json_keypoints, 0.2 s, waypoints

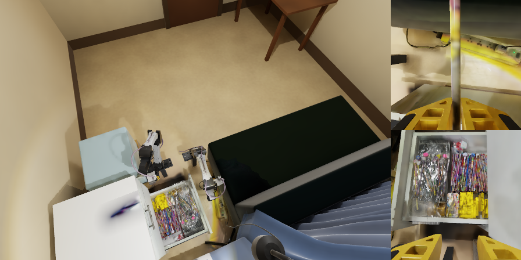R 199 -209 525, 57 1 -82, 1 -100 -1, 30. L 349 177 344, -13 31 -94, 99 9 -11, 5. Camera 609 -64 1914, -43 17 -89, 36 93 0
{"right": {"points": [130.2, -210.7, 623.5, 198.7, -184.2, 525.3, 199.2, -234.5, 525.0]}, "left": {"points": [364.9, 139.8, 457.3, 361.6, 178.4, 343.0, 337.0, 176.1, 345.7]}}

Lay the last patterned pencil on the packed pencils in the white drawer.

{"right": {"points": [130.2, -210.7, 623.5, 198.8, -184.1, 525.4, 199.3, -234.4, 525.0]}, "left": {"points": [374.4, 114.3, 461.2, 374.6, 154.9, 347.8, 354.7, 155.0, 349.6]}}
